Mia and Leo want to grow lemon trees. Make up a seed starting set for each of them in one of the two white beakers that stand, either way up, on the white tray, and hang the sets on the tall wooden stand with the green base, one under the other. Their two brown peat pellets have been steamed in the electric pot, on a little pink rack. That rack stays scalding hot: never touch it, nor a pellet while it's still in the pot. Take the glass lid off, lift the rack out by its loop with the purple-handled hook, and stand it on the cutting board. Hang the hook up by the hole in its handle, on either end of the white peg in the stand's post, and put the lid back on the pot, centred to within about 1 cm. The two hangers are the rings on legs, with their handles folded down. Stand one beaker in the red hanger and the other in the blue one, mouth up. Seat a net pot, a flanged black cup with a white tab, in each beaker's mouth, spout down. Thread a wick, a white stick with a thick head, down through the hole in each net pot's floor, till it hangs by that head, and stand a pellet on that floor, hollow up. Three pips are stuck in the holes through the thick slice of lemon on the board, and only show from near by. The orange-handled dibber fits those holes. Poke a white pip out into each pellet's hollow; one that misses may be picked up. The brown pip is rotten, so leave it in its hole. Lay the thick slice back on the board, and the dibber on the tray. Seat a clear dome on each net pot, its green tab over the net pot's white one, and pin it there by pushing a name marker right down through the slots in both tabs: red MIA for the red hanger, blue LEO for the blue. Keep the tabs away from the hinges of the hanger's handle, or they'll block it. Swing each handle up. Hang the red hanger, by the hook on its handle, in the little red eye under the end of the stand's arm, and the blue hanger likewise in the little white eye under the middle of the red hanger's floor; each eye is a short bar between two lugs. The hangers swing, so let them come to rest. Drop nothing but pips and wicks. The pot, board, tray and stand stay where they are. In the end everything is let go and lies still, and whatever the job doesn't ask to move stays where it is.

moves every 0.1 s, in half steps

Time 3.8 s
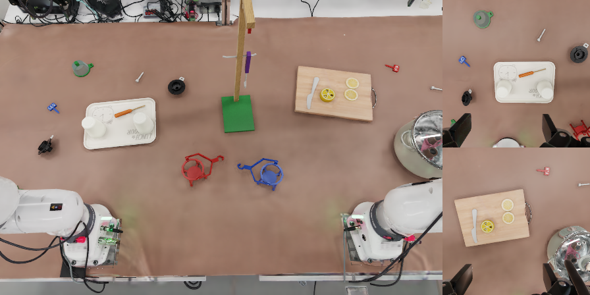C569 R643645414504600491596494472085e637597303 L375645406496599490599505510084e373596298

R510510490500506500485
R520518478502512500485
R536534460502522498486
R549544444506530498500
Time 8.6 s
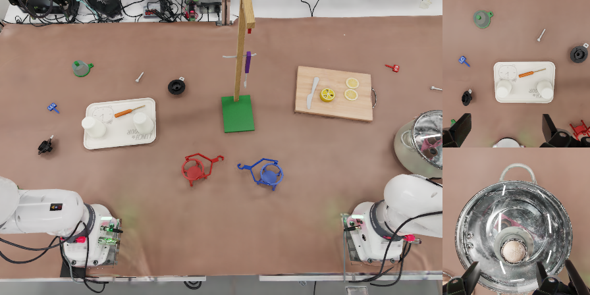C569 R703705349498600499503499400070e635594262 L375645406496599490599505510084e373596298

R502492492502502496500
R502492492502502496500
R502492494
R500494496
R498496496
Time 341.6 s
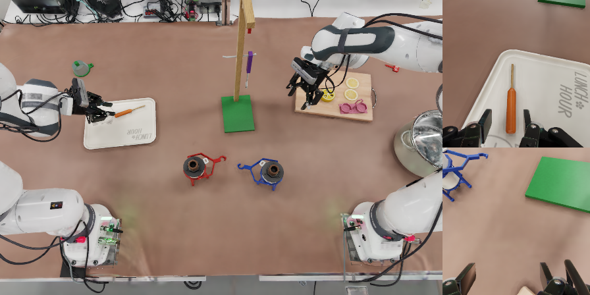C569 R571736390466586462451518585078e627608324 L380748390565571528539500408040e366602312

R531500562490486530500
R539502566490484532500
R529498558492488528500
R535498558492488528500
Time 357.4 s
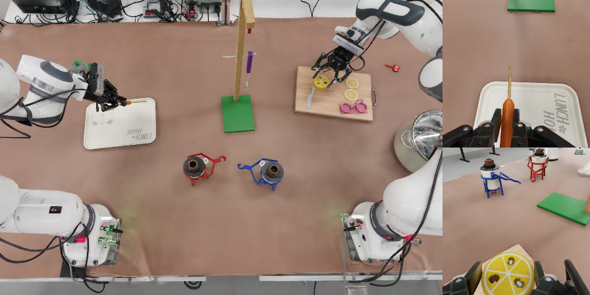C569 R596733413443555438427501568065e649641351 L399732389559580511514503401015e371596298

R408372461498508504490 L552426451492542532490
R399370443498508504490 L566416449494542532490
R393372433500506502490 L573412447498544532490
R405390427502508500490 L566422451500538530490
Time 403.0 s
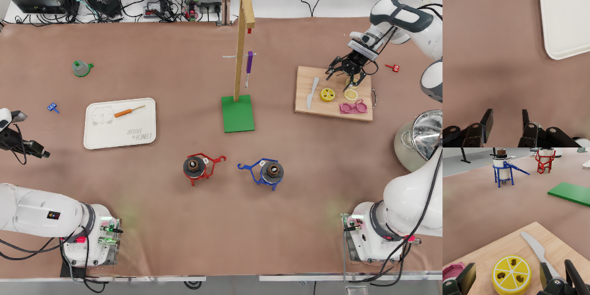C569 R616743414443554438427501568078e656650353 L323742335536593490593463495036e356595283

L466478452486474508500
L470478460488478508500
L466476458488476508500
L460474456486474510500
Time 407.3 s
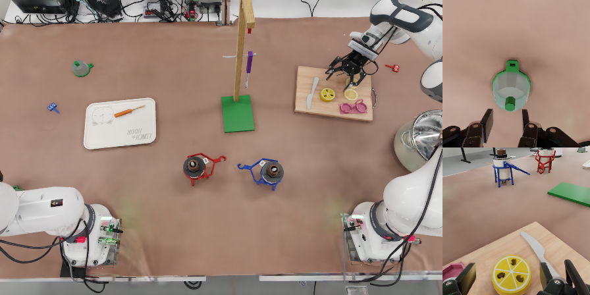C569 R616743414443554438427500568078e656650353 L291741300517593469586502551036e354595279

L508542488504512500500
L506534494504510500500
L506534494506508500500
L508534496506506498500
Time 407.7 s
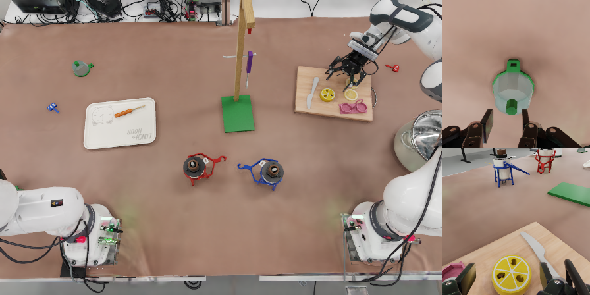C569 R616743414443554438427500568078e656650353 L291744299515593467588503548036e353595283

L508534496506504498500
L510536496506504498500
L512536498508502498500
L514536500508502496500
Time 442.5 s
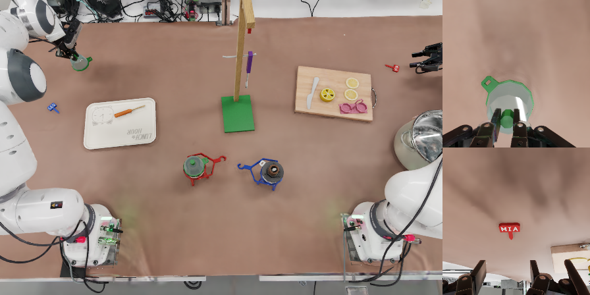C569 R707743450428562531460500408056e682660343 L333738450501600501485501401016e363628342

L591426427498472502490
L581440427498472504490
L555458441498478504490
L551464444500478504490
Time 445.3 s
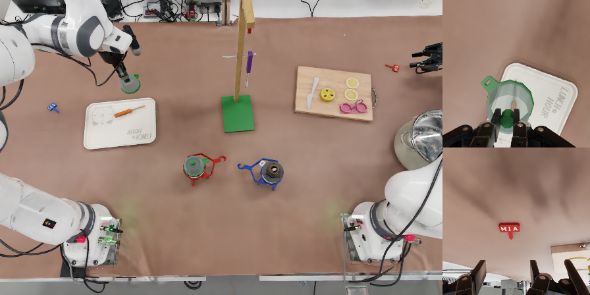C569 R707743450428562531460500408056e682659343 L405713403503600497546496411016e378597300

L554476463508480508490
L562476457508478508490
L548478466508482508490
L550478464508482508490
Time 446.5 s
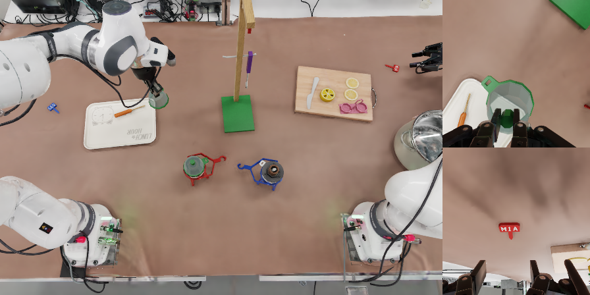C569 R707743450428562531460500408056e682659343 L436709384502600497566496425016e381595291

L554480463506478508490
L562478457508476506490
L550478466508482506490
L554478465508482506490
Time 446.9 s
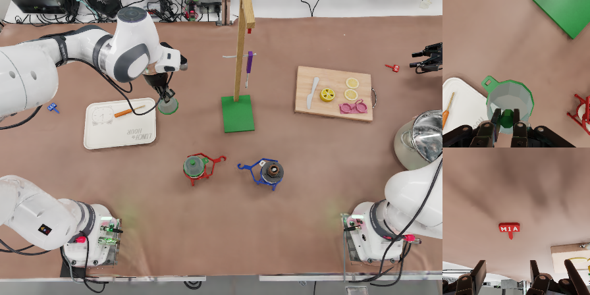C569 R707743450428562531460500408056e682659343 L446709378502600497572497431016e382595290

L556480463506480506490
L564480459506476506490
L552480468506480506490
L558478469506480504490
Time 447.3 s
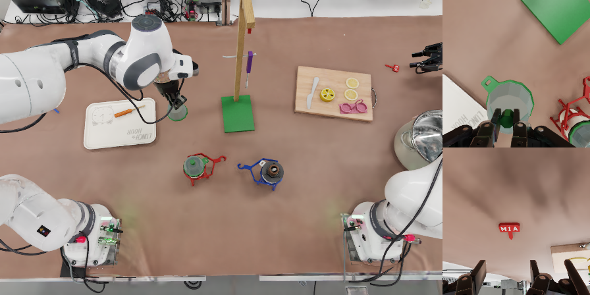C569 R707743450428562531460500408056e682659343 L455708371501600497578497437016e383595289

L564478469506478504490
L574476465506476504490
L564478475506480504490
L568480475506480504490
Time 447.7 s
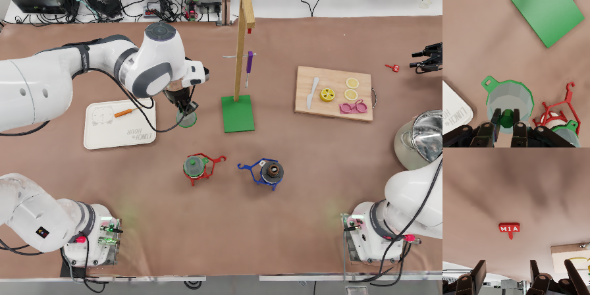C569 R707743450428562531460500408056e682659343 L464707364501600498583498444016e385595288

L572484475504478504490
L582486471504476504490
L572490481504480504490
L578492481504480504490
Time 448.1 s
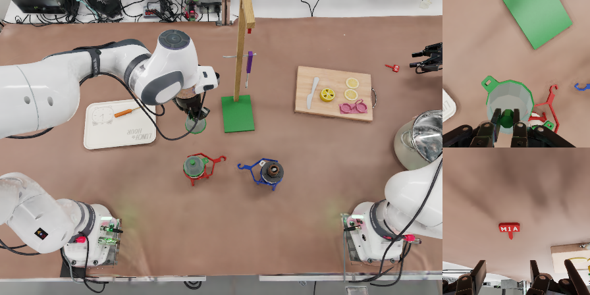C569 R707743450428562531460500408056e682659343 L473705357501600498587498452016e386595287

L582494479504480504490
L590496475504478504490
L578496483504482504490
L580496483504480506490
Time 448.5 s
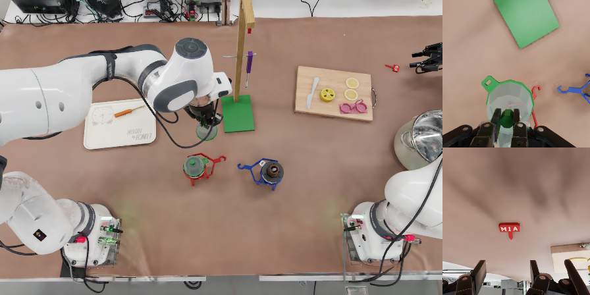C569 R707743450428562531460500408056e682659343 L483705350502600498591498459016e390596289

L582496483504478506490
L590496477506476506490
L578496487506482506490
L580498485508482506490
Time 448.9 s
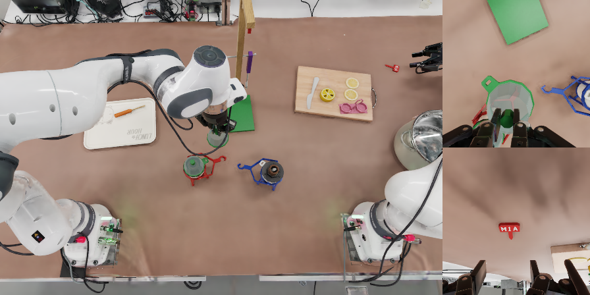C569 R707743450428562531460500408056e682659343 L493705344501600497594498467016e394597291

L584498483508480504490
L592498479508476504490
L578498485506480504490
L580498485506480504490
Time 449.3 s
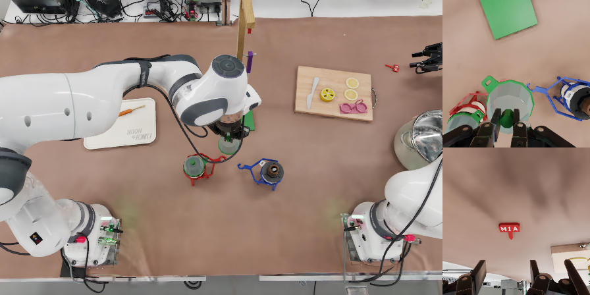C569 R707743450428562531460500408056e682659343 L503706337501600497597498475016e399599293

L584500483508478504490
L594500479508476504490
L582500485508482504490e552532532
L586500483508482504490e556536533
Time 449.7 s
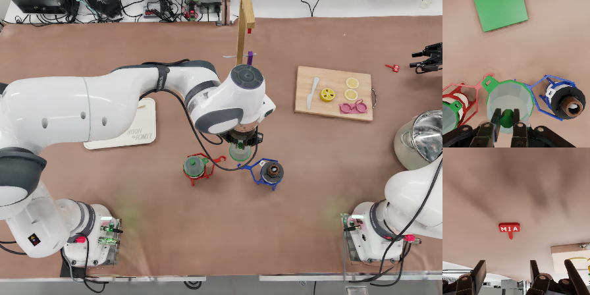C569 R707743450428562531460500408056e682659343 L513706331501600497599499483016e404602295

L588502481506478504490
L596502479506476502490
L582502489506480502490
L586504485508480502490
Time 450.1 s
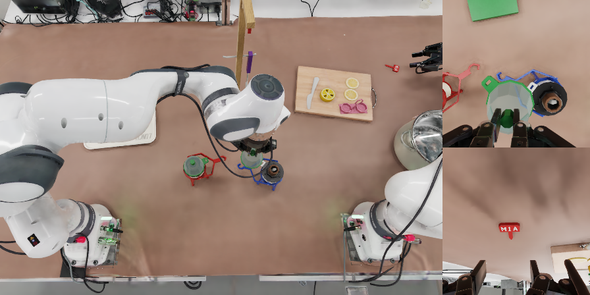C569 R707743450428562531460500408056e682659343 L523707325500600496600499491016e411606297

L590504481508478502490
L594504479508476502490
L580504487508480502490
L572508493508482502490
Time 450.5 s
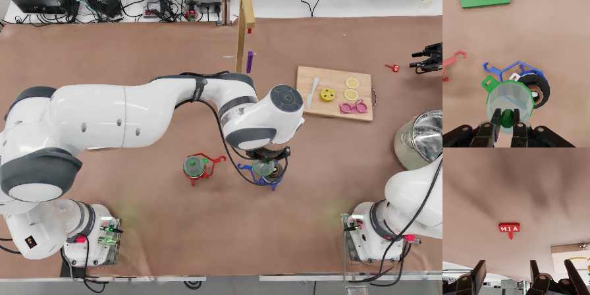C569 R707743450428562531460500408056e682659343 L532707319500600496600500499016e417610298

L564512501508484502490
L558512505508484502490
L554510507508486502490
L546508510510488502490
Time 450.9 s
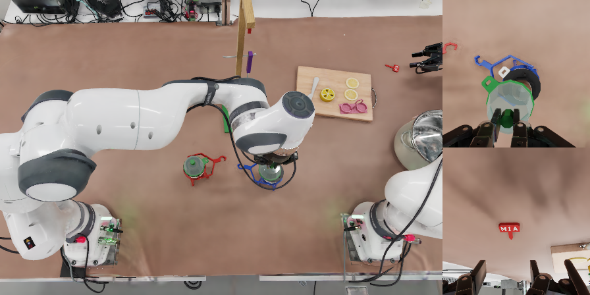C569 R707743450428562531460500408056e682659343 L538709316500600495600500503016e422614298

L536510514510490502490
L528512518510490500490
L524516520510492500490
L522518522510492500490
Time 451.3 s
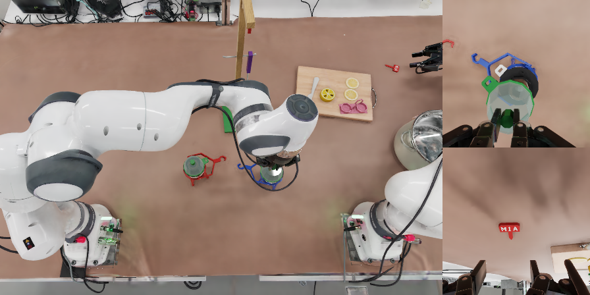C569 R707743450428562531460500408056e682659343 L539711315499600495600501504016e424615299

L524518522510492500490
L526516520512492498490
L526510520512492498490
L528506520512492498490
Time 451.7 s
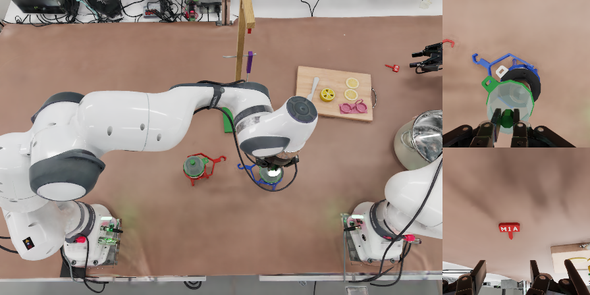C569 R707743450428562531460500408056e682659343 L539714315498600495600502505016e424616299

L528502520512494496490
L528502522512494496490
L528500522512494496490
L528502522510494496490
L524502516508494498490
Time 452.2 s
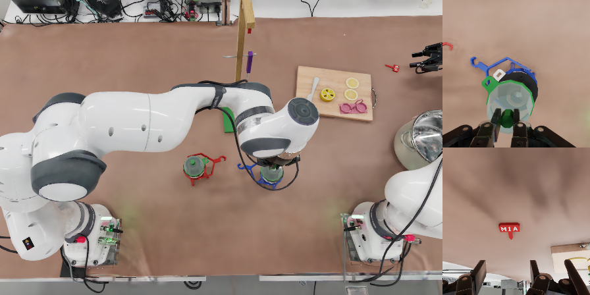C569 R707743450428562531460500408056e682659343 L540713317499600498600501506016e425617299

L518502510506496498490
L512502506
L506500502
hold
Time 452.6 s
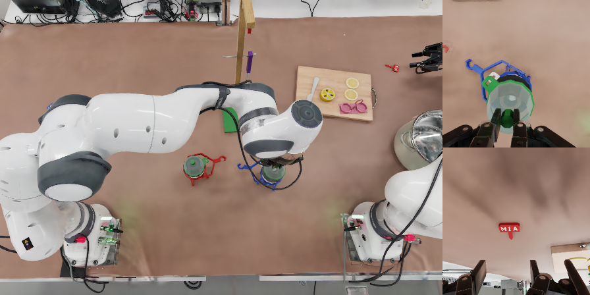C569 R707743450428562531460500408056e682659343 L543714318499600500600501508016e426618299

L496498502
L496498500
L496498500
L496498498
L496498498
L496498498
L496498498
L496498498
L496510500
L496522500
L496530500498498500490
L496536502
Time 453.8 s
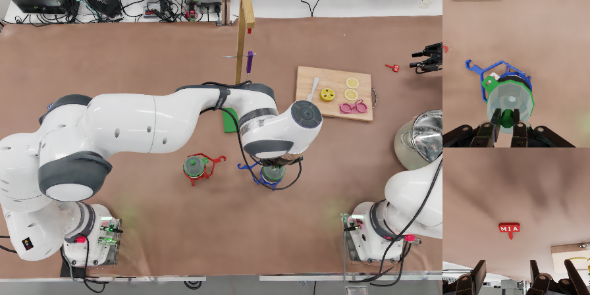C569 R707743450428562531460500408056e682659343 L542715318499600500600501508016e427618299

L498536502
L498532502
L498526500
L498524500
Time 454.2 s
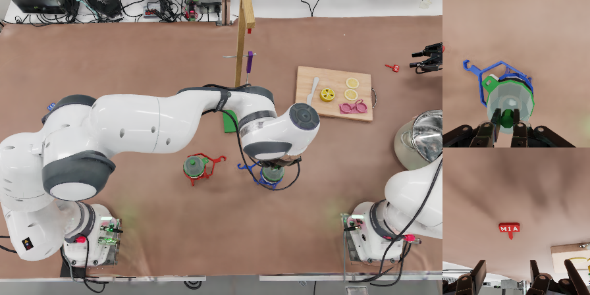C569 R707743450428562531460500408056e682659343 L542719318499600500600501508016e427619300

L498522500
L498522502
L498524502
L498520502
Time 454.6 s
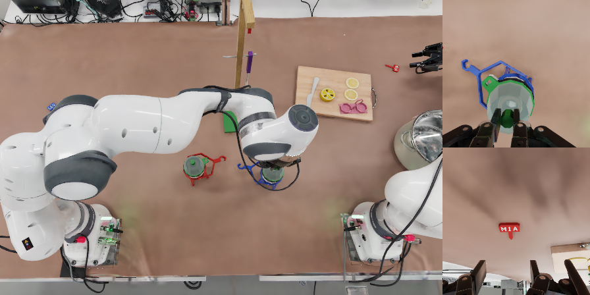C569 R707743450428562531460500408056e682659343 L542721318499600499600501508016e428620300

L498516502
L498512502
L498510502
L498510502
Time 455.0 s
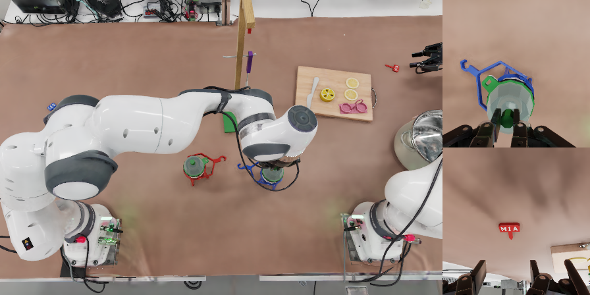C569 R707743450428562531460500408056e682659343 L542722318499600499600501508016e428620300

L498506502
hold
hold
hold
R496512502 L500502500500500500519
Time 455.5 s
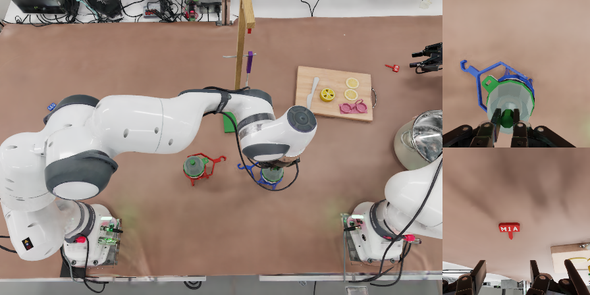C569 R707743450428562531460500408056e682660343 L542722318499600500600501509016e428620300

R490526506 L500502500500500500519
R484544508 L500490498500500500519
R480558512 L498478498500500500512
R480564514 L500460498
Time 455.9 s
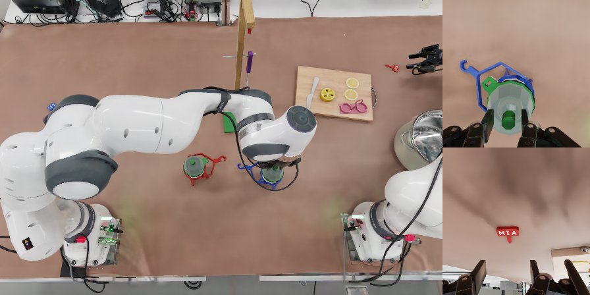C569 R704747450428562531460500408056e682660344 L542722318500600500600500509034e428620300

R482560514 L500446498
R490544512 L498446498
R494536512 L494444496
R496530512 L490446494
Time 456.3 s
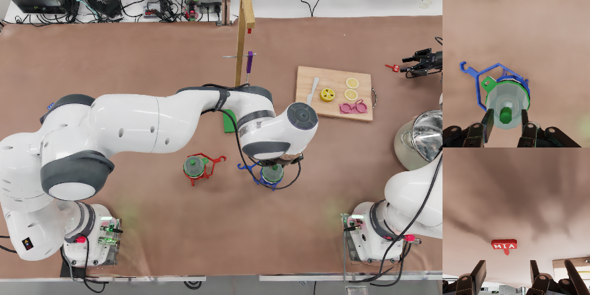C569 R702753450428562530461499408056e681663345 L543718319501600501600498509034e427619300

R498524514 L490454492
R498526514 L490462492
R496528514 L492472492496500506500
R496528514 L492476492496500506500
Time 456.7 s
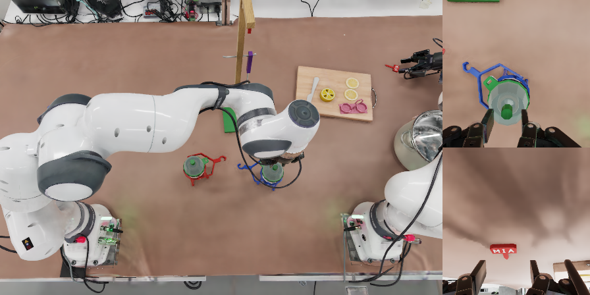C569 R701755451428562530461499408056e681664345 L543715319501600501600499509034e426618299

R496530516 L492478490496500504500
R496530516 L494480490
R496530516 L496482492
R498524516 L496486494
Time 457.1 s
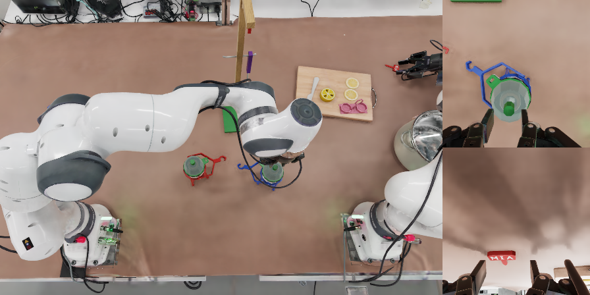C569 R700757451428563530461499408056e681665345 L543713319500600501600500509034e426618299

R500520516 L496492494
R502514516 L498496494
R504512516 L498500494
R504512516 L498502494
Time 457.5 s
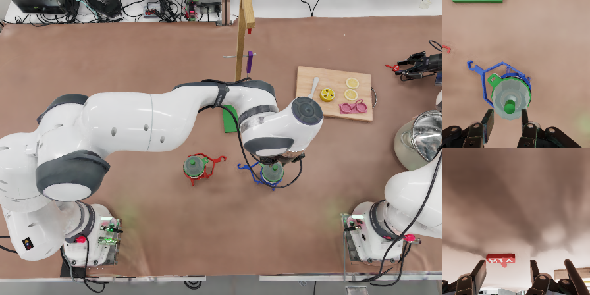C569 R700758451428563530461499408056e680666345 L542712318499600500600501509034e426618299

R504512516 L498502496
R504510516
R504506514
R504500510
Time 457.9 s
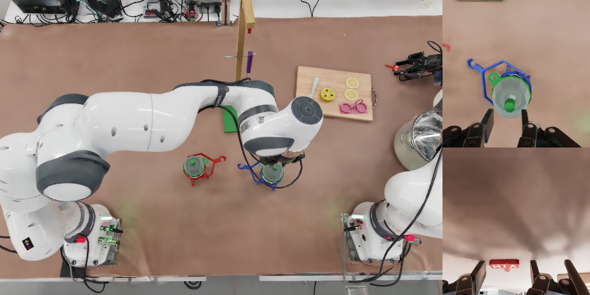C569 R700760452428562531461500408056e681668345 L542712318500600499600500509034e426618299

R504496506
R504496500
R504496498
R502496496
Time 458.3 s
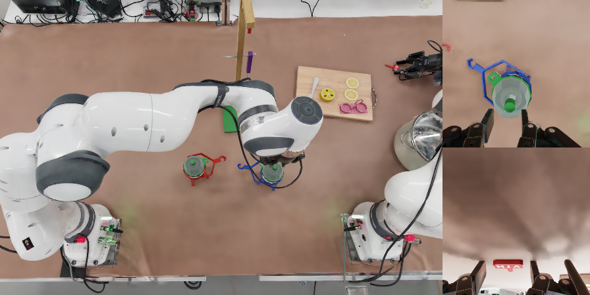C569 R700760453428562532460501408056e681669345 L542712318499600499600501509034e426618299

R500496496
R498496498
R496496498
R496496498
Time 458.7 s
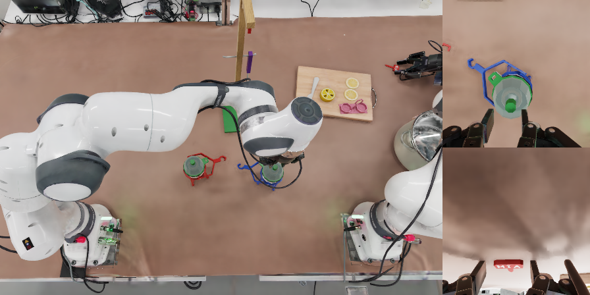C569 R701760453428562532460500408056e681669345 L542713318499600499600501509034e426618299

R496496498
R496496498
R496496498500500502460
R496496498500500502460
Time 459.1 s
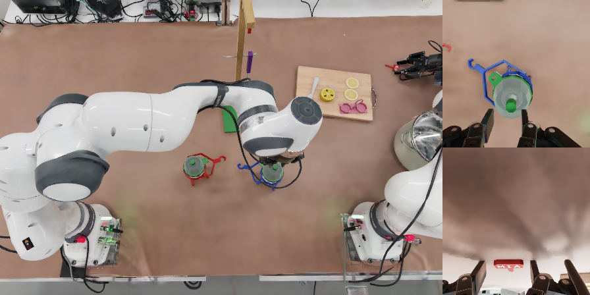C569 R701760453428562532460500409049e681669345 L542712318499600499600501509034e426617299

R496496498500500502460
R496500494500500500460
R498500494500500500465
R498500496500500500465
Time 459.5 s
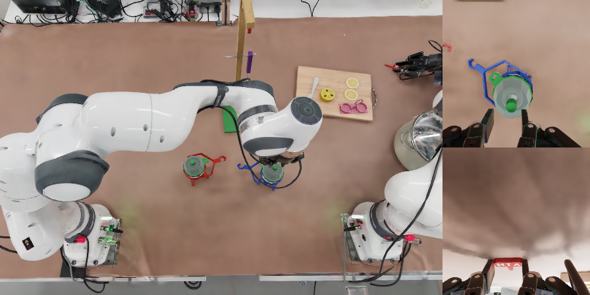C569 R701760453428562532459500409035e681669345 L542712318499600499600501509034e426617299

R498500496500500500465
R498500496
R498500496
hold
